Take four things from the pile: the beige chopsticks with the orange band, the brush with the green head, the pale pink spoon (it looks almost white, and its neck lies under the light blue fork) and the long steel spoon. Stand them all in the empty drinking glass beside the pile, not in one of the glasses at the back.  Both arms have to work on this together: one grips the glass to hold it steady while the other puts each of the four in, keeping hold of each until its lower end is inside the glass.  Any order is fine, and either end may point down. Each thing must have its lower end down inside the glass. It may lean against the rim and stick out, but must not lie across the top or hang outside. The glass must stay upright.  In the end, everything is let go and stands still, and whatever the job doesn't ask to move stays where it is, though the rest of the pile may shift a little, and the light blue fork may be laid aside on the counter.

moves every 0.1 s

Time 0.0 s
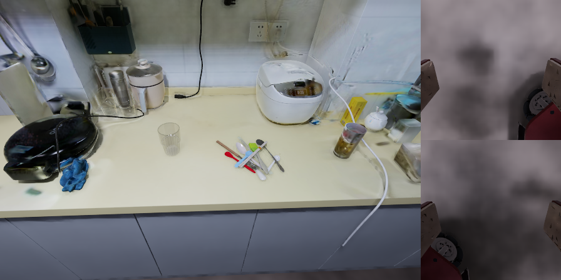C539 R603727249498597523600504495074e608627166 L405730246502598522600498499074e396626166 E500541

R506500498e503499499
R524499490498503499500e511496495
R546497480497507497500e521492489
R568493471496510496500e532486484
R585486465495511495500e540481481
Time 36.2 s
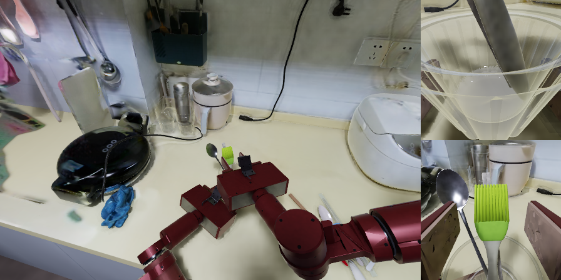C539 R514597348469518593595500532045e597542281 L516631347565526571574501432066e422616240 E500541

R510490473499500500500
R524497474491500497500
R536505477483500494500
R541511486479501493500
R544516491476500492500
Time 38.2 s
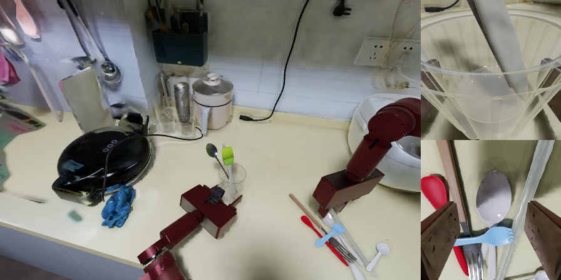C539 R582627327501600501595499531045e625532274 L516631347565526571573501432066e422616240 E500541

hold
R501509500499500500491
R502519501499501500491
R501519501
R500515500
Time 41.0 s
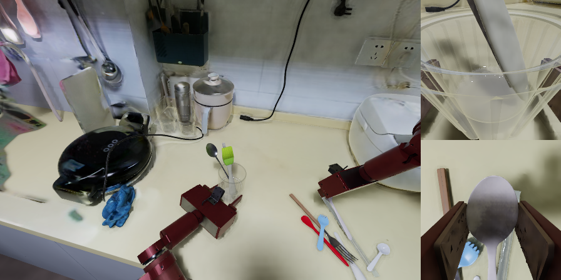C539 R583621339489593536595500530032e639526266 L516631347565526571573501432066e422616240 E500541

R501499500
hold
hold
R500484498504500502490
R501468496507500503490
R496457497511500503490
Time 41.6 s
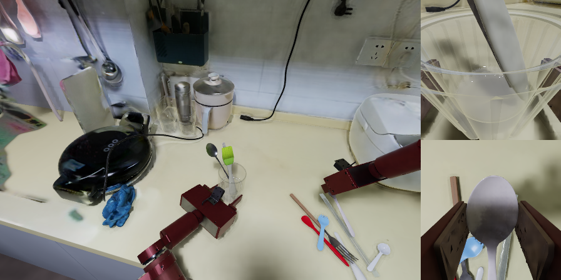C539 R582612337486589542595500530032e641521263 L516631347565526571573501432066e422616240 E500541

R490450499514500504490
R472456504515499505490
R456463509516500505490
R450465510517499505490
R449466510517499505490
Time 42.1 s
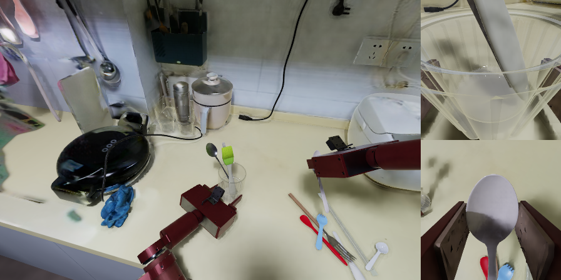C539 R564590341479571567596501529032e636510261 L516631347565526571574501432066e422616240 E500541

R447467508517499505490
R447468507517499504490
R445469507518499504490
R446470506518499505490e466512519
R446476505517499505490e464517520
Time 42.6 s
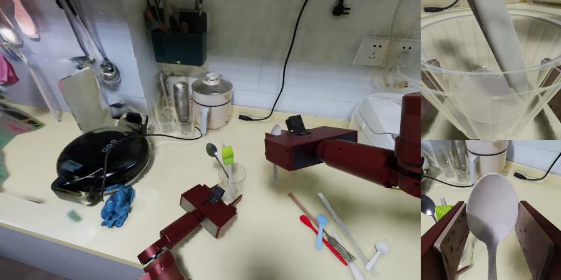C539 R535573345473543586595500530032e618510270 L516631347565526571574501432066e422616240 E500541

R449481505515499505490
R452490506513499504490
R455497506511499503490
R466512504508499502490
R477526503505500502490
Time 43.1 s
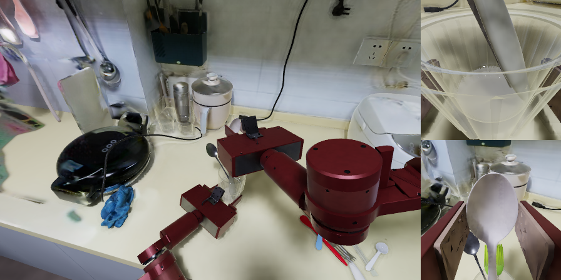C539 R513572349469523592595501531032e599522277 L516631347565526571574501432066e422616240 E500541

R489535501
R497536499
R500537500
R500537499e497533504
R500530499e499528503
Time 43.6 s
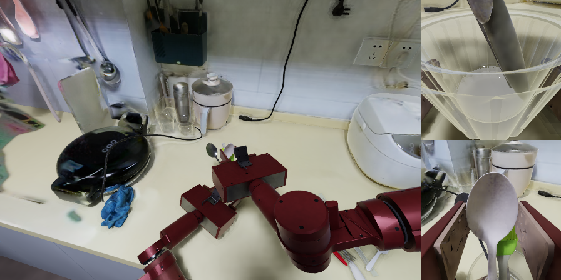C539 R511591349469522593595501531032e595537280 L516631347565526571574501432066e422616240 E500541

R500523500
R500519500
R500518500
R500510500
R500502500
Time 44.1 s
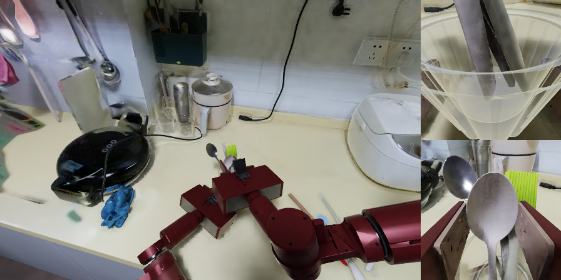C539 R511599349470522593595501531032e594545281 L516631347565526571574501432066e422616240 E500541

hold
hold
R500500500500500500514
R500500500500500500513
R500500500500500500507
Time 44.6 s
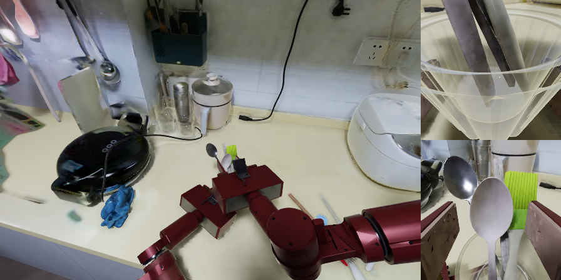C539 R511599349470522593595501531046e594544281 L516631347565526571574501432066e422616240 E500541

hold
hold
hold
R504495490
R507490479
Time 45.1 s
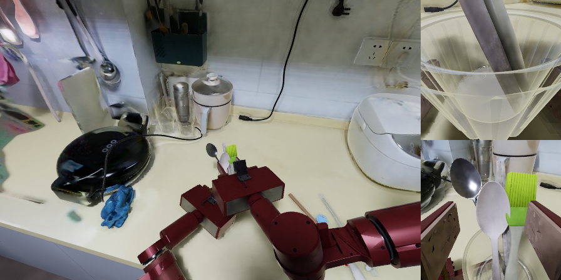C539 R512598345469522592595501532046e594543281 L516631347565526571574501432066e422616240 E500541

R509487473
R510486471
R510487472 L500500500500500500514
R509488475 L500500500500500500509
R505493487 Le495499504
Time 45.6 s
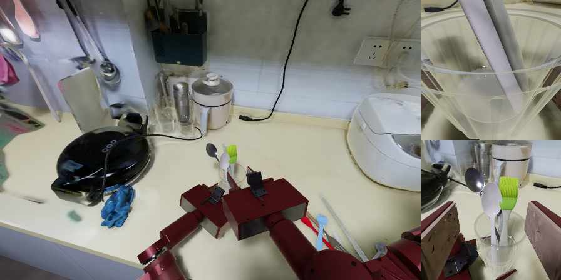C539 R516592332469522593595500532046e597538281 L516631347565526571574500432075e422616240 E500541

R502497498 Le495499504
R500500500
hold
L492496491
L485493482
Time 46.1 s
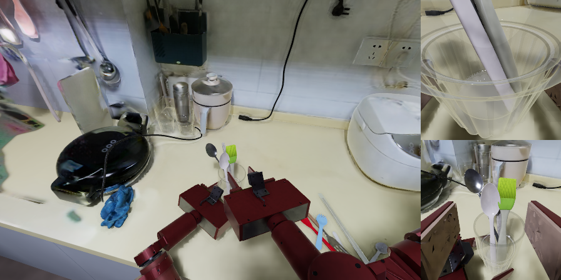C539 R517592331469522593595500531046e597538281 L514629345566525571573501432075e418617240 E500541

L481492479
L480492478
L479489477
L478486476
L487493486
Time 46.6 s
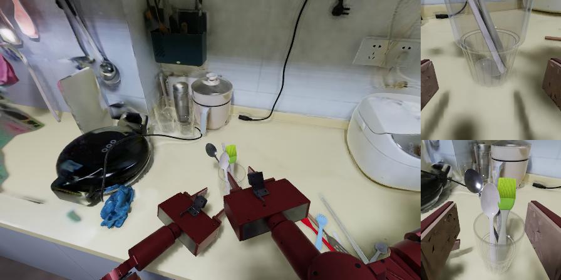C539 R517592331469522593595500531046e597538281 L503623334565525571574501432075e406622233 E500541

L497500496
hold
Le495498504
Le495498504
hold
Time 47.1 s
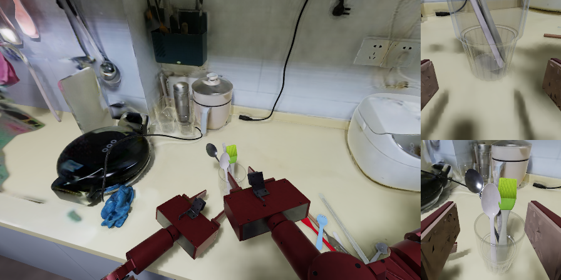C539 R517592331469522593595500531046e597538281 L503624333565526571574500432075e404622233 E500541

hold
hold
hold
hold
hold
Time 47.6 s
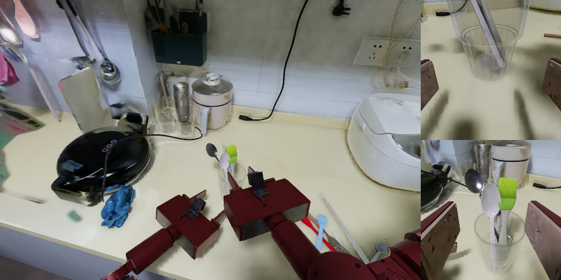C539 R517592331469522593595500531046e597538281 L503624333565526571574500432075e404622233 E500541

hold
hold
hold
hold
hold
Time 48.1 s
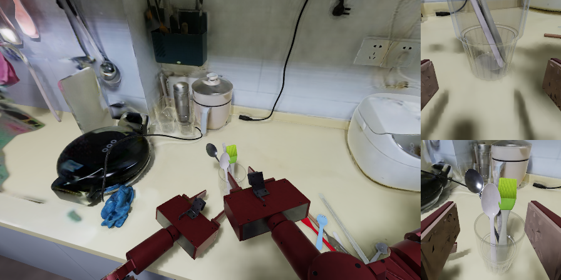C539 R517592331469522593595500531046e597538281 L503624333565526571574500432075e404622233 E500541

hold
hold
hold
hold
hold
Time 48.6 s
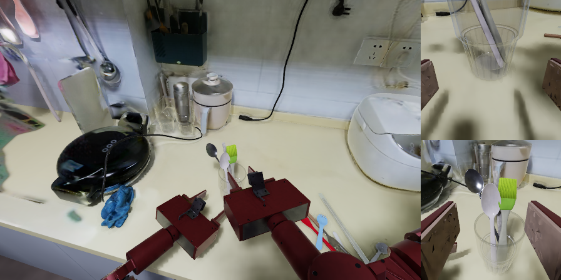C539 R517592331469522593595500531046e597538281 L503624333565526571574500432075e404622233 E500541

done
